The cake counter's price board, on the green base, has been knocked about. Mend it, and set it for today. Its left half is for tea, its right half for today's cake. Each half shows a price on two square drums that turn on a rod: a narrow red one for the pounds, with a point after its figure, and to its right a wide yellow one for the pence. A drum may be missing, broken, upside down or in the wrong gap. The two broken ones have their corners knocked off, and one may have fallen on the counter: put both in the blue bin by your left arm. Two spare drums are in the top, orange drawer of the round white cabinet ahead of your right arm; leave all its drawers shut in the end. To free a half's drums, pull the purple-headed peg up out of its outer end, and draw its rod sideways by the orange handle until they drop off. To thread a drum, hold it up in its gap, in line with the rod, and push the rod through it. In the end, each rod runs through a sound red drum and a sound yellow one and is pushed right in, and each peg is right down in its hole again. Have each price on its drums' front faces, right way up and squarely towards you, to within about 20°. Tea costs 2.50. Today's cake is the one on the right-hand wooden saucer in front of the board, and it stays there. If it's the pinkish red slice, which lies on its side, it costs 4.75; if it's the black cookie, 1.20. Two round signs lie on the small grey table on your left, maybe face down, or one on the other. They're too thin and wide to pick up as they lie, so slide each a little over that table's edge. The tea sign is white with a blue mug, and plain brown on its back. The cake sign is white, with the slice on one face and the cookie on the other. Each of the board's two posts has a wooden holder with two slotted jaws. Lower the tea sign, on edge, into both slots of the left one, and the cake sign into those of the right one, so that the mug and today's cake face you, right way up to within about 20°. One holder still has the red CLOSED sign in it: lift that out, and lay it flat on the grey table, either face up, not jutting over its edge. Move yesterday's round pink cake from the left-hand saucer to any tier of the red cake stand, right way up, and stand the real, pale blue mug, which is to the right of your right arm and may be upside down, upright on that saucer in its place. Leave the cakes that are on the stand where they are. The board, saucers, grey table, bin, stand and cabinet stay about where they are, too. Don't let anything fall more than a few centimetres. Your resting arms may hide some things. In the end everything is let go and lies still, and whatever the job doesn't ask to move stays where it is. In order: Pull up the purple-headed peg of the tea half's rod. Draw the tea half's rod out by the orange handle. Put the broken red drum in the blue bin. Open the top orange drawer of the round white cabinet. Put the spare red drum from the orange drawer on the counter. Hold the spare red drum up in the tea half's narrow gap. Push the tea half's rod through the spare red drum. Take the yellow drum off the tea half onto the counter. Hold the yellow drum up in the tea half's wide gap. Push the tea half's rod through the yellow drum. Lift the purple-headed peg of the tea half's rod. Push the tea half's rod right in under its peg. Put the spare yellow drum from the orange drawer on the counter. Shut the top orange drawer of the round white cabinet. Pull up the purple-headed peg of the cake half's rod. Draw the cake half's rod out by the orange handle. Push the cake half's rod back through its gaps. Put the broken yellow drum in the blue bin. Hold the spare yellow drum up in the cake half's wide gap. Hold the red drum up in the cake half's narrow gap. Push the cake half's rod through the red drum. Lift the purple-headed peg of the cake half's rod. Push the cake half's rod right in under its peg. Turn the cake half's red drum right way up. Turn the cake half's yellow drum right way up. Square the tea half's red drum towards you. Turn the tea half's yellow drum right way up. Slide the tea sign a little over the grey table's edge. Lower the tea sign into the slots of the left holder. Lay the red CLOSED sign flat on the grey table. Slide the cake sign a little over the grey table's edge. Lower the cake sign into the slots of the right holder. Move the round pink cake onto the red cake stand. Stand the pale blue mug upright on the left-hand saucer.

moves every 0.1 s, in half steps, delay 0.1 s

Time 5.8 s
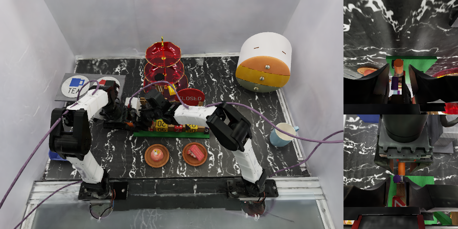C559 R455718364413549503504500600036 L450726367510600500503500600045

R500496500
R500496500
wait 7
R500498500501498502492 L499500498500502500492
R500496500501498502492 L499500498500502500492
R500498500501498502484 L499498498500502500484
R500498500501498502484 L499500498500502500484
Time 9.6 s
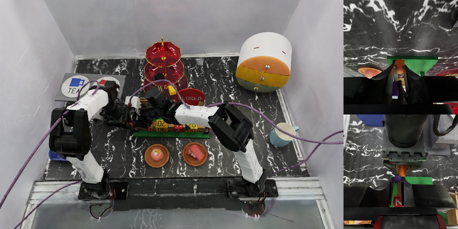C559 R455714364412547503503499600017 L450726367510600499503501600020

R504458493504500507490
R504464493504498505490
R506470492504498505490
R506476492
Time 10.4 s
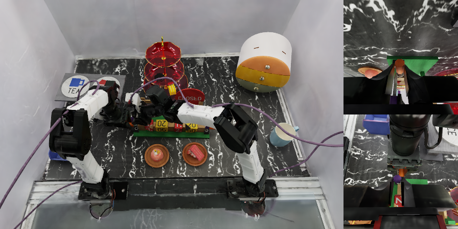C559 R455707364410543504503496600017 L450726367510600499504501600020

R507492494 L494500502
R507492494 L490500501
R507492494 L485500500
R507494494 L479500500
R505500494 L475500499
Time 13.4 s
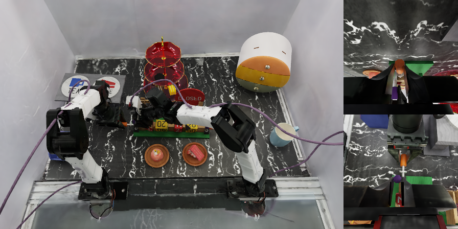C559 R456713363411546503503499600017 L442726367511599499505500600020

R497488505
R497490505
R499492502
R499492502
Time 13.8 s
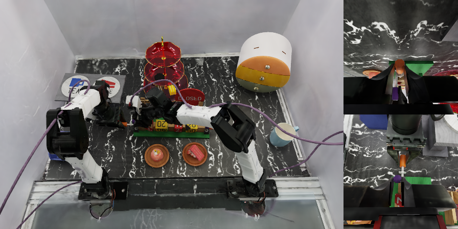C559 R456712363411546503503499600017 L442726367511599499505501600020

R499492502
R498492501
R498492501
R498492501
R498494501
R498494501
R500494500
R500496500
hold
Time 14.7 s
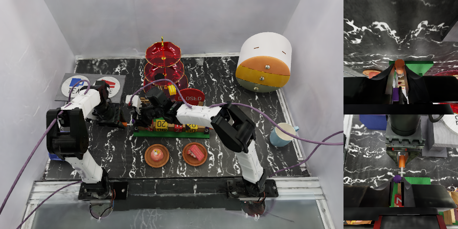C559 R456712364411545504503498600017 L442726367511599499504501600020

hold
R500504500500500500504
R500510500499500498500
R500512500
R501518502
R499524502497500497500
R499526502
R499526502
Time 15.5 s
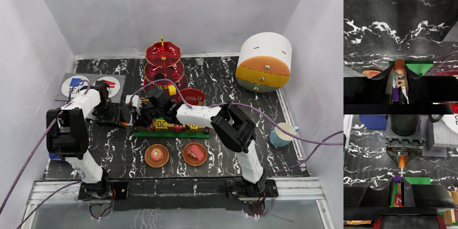C559 R455712364411545504503498600017 L442726367511599499504501600020

R501526502
R501524502
R501522502
R500520500
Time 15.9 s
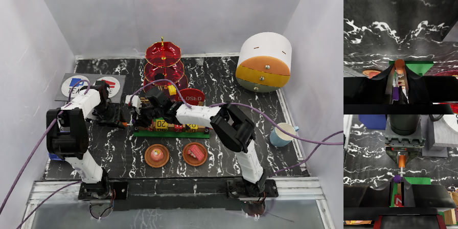C559 R455713364411546503503499600017 L442726367511599499504501600020

R500512500
hold
hold
hold
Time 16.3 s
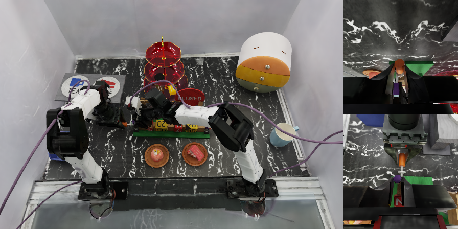C559 R455715364412547503504500600017 L442726367511599499504501600020

R499502498 L494500500
R499504498 L487500500
R499506498 L484500501
R500508500499498498500 L480498502
R500510500 L478498502
R500510500 L473498501
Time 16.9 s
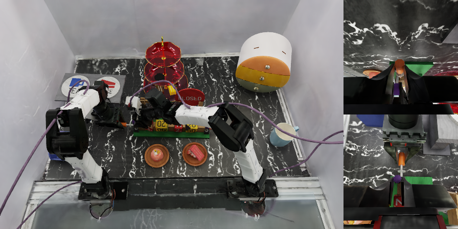C559 R455715364412547503504500600017 L440726367511599498503501600020

R499510498 L472498504
R499506498499498498500 L472496504
R499504498 L470496505
R499504498 L471496506
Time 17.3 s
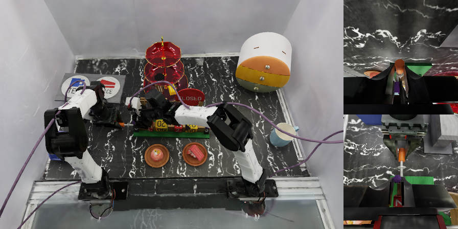C559 R455717364412548503504500600017 L438726367512599498503501600020

R499504498 L468496505
R499504498 L468496505
L466494506
L464494506
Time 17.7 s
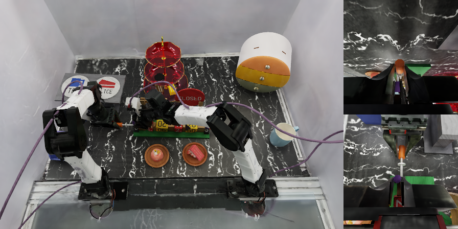C559 R455717364412548503504500600017 L436726367513599499503501600020

L462494507500502506490
R501500498500498500525 L460494507500502506490
R501500498500500500524 L458494506500502508490
R501500498500500500519 L458494506500502508490
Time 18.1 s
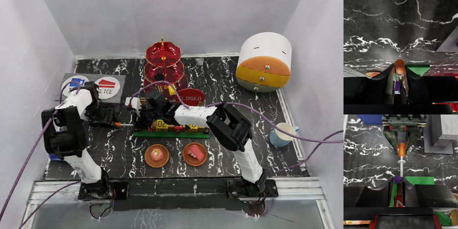C559 R455717364412548503503500600040 L433727367514599499504501600020

L458494506500502508490
L458494506500502508490
L458494506500502508490
L463492509502504508490
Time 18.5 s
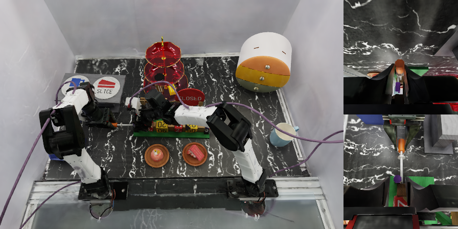C559 R455717364412548503503500600040 L430727367514599498502502600020

L464492513504506507490
L464492511504506507490
L462492511505506509490
R504496499 L458490512505506509490
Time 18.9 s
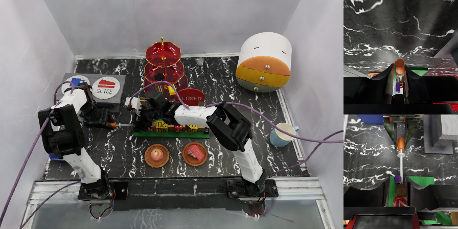C559 R455717364412548503503500600040 L429727366515599497502502600020

R506490500 L456490513505506509490
R508484500 L451490512505506509490
R500500500 L500500500500500500490
R500500500
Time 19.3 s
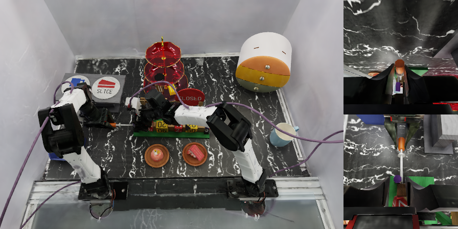C559 R455717364412548503503500600040 L429727367517599497502502600020

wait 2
R512476499
R522454496
R532422495
R541390497
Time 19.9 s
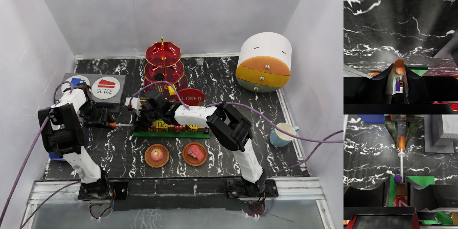C559 R456717363413549502503502600040 L429727367517599497502502600020

R533396499
R523418502
R513452500
R510480497
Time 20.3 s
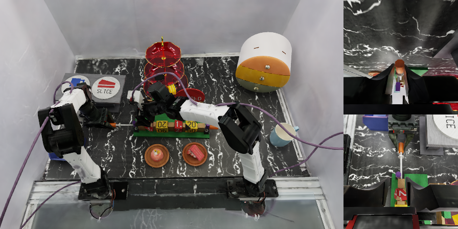C559 R459706364412548503504500600040 L429727367517599497502502600020

R508482498
R506478500
R504476501
R503474503
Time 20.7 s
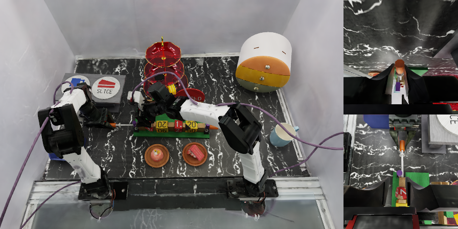C559 R460707363413550502503502600040 L429727367516599497502502600020

R501474502
R499480502
R498490501
hold
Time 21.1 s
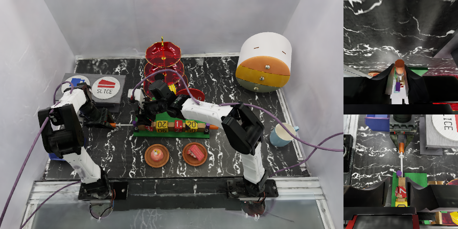C559 R460702363412548503503500600040 L429727367516599497502502600020

R500508500
R500508500
R500508500
R500506500
R500506500
R500506500
R500506500
R500506500
R500506500
R500506500
R500506500
R500506500
R500506500
R500506500 L498500501499502498522
R500506500 L498500501499502498522
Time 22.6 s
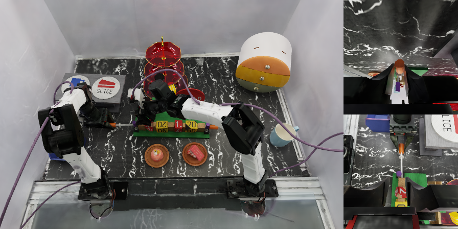C559 R460702363412548503503500600040 L428727367515599497502502600022

R500506500 L501500502499502498518
R500506500 L515496502501502489500
R500506500 L524494503502502485500
R500506500 L524494503502502485500
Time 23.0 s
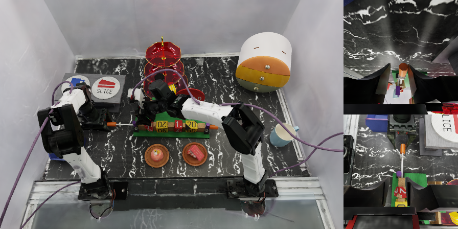C559 R460702363412548503503500600040 L425728366510599497501503600040

R500506500 L522494504502502487500
R500506500 L511466503501504489500
R500506500 L501438502502502491500
R502506499 L490424486
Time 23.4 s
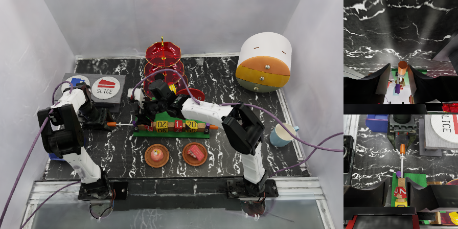C559 R460702364412547503503500600040 L427726367513599497501503600040

R502506499 L484420467499504498500
R502506499 L495440441499506502500
R500506500 L505452432499506504500
R500506500 L510474462500508506500
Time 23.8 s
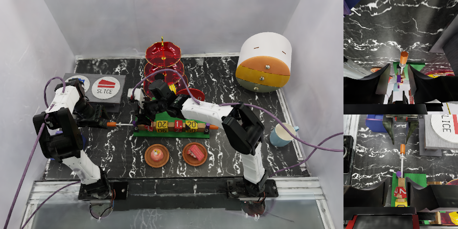C559 R460702364412547503503500600040 L425716365514599500500500600040

R502506499 L510496483495506506500
R502506499 L507510504495506506500
R500506500 L506514513495504506500
L501510518498504507500
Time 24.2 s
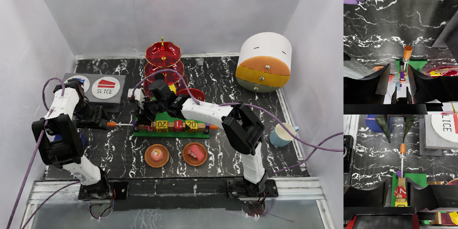C559 R460703363412548503503500600040 L426716363514599499502501600040

L499506525500502506500
L496504528502500508500
L496504528502500508500
L498506528502500508500
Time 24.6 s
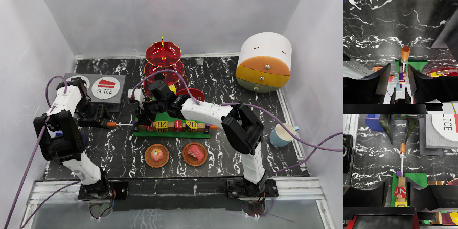C559 R460703363412548503503500600040 L427717365513599498503501600040

L496504522502500508500
L497502518502500506500
L495500512502498506500
L495500510502498506500
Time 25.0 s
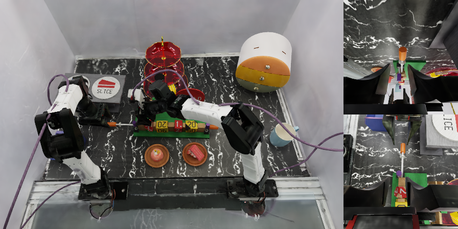C559 R460703363412548503503500600040 L427717367512599499504501600040

L495500510
L494502508
L496500507
L498502507
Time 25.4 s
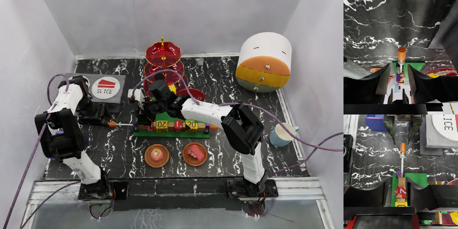C559 R460703363412548503503500600040 L427717367511599499503500600040

hold
hold
hold
hold
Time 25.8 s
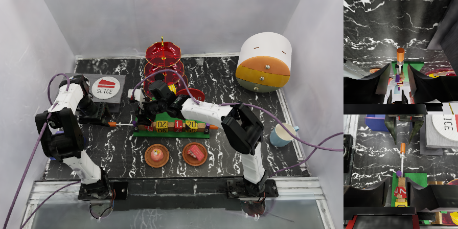C559 R460703363412548503503500600040 L426717368510600500503500600040

hold
L504514499
L508526498
L510536497498502499500
L509536489
L509536487495500497500
L508534485
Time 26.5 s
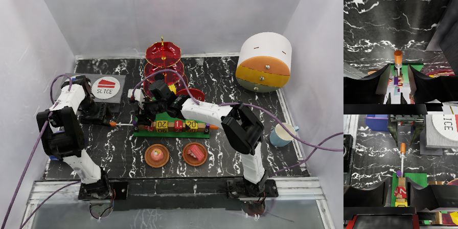C559 R460703363412548503503500600040 L427721369510600501503499600040

L508532485
L509530487
L507528488
L507530488
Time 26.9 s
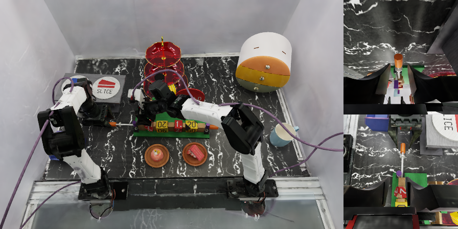C559 R460703363412548503503500600040 L428723369509600501503499600040

L506528486495500497500
L506524484493500498500
L506518484495502497500
L506514484495502497500
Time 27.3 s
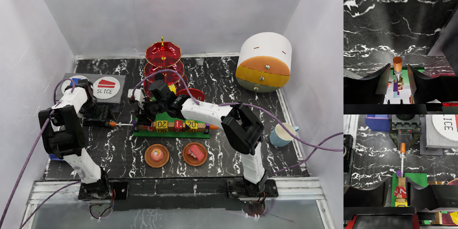C559 R460703363412548503503500600040 L428725370509600501503498600040

L506514484495502497500
L505512482493502498500
L507512481493502498500
L506510484495502497500
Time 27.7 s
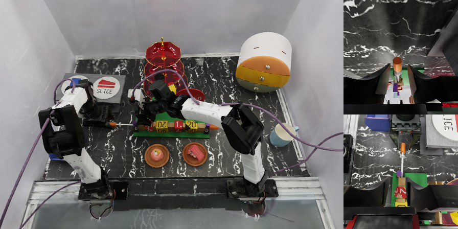C559 R460703363412548503503500600040 L428726369509600501503499600040

L504508486
L502502493
hold
hold
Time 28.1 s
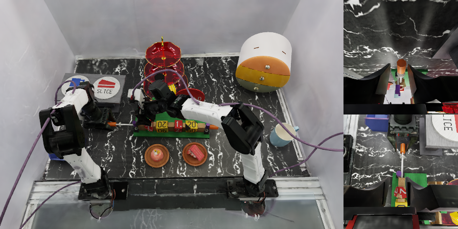C559 R460703363412548503503500600040 L428727367510599498503501600040

hold
L501498502500500500492
L501498502500500500492
L501498502500500500484
L499498502500500500484
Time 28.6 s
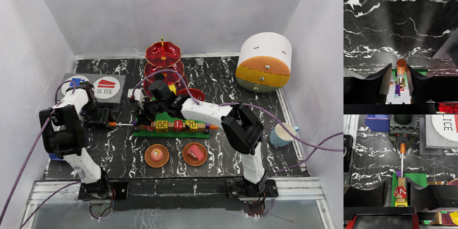C559 R460703363412548503503500600040 L428727367510599498503501600030

L499498502500500500484
L499498502500500500486
L501498502500500500487
L501498502500500500492
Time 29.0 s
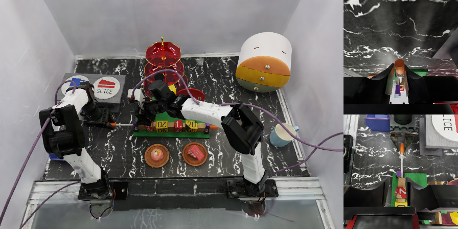C559 R460703363412548503503500600040 L428727367510599498504501600020

L501498502500500500492
L499498502500500500492
hold
hold
hold
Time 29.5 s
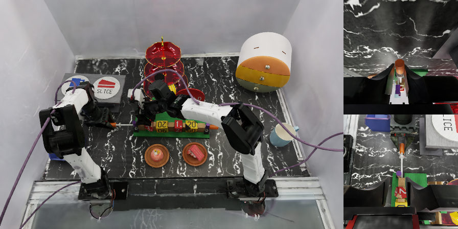C559 R460703363412548503503500600040 L428727367510599498504502600020

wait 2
L494496502
L488492503
L484490503
L482490501
L485492500
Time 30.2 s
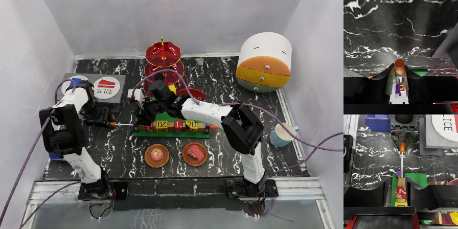C559 R460703363412548503503500600040 L427727368509600498505501600020

L483494499
L483496499
L479496500
L477498498
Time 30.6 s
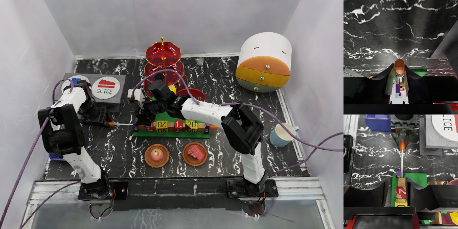C559 R460703363412548503503500600040 L425726368509600498505501600020

L483498499
L483498499
L484498501
L479498500
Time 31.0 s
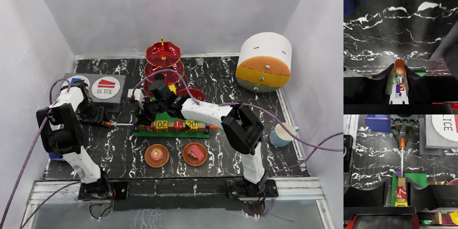C559 R460703363412548503503500600040 L422726368509600498505501600020

L479498500
L483498499
L489498499
L496498499
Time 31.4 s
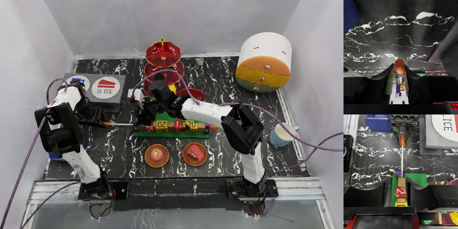C559 R460703363412548503503500600040 L420726368509600498505501600020

hold
hold
hold
hold
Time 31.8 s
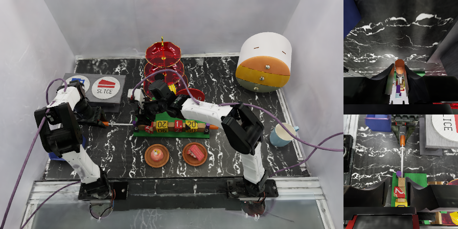C559 R460703363412548503503500600040 L419726368509600498505501600020

hold
hold
hold
R554484501497524497500 L502498499501498498521
R606466500496548495500 L502498499501498498521
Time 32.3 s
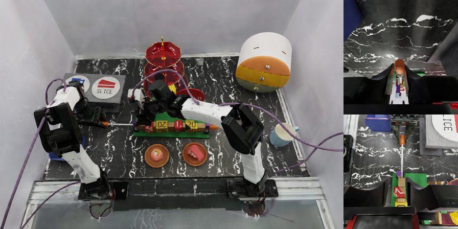C559 R460703364412548504504500600040 L419726368510600498505501600022

R656452499496568493500 L494472500502498499517
R674418506501580498500 L487446500
R674410518505586503500 L482424497502512501500
R679436521501588498500 L485414490505522503500
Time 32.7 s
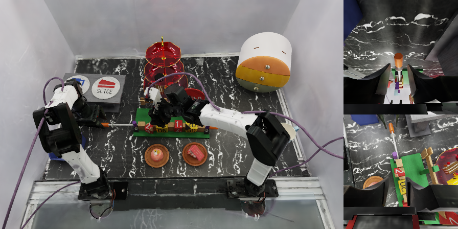C559 R483693363419550532536499593040 L418721370511599500503500600040

R686478525494590493500 L503424474506546500500
R691504532489590491500 L519434463508564500500
R696520537489590491500 L538446458512584499507
R695522541490590493500 L548454459518600499507
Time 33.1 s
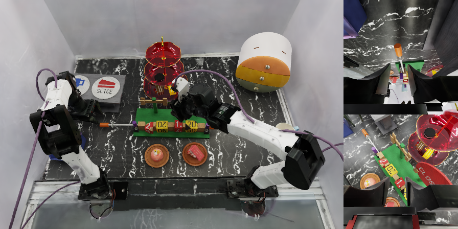C559 R509687368439550561571500571040 L418711368513599501524496597041

R695524541492590494500 L557458460522612498507
R693524540493588496500 L560462462524618497500
R692524538493588496500 L557464460526618497500
R692522536494586495500 L555468461526618497500
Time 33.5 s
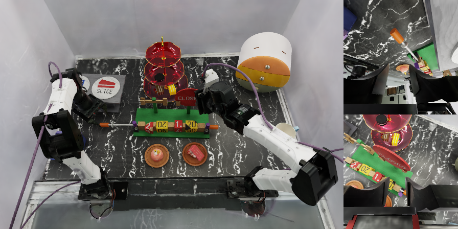C559 R533686376467551579592500539040 L426707364516599502563488576048

R688518537495582497500 L556468463528618496500
R683516536497578497500 L556472463528618496500
R675506543498566499500 L558476464530618495505
R663496553498556499500 L558480464532618495505
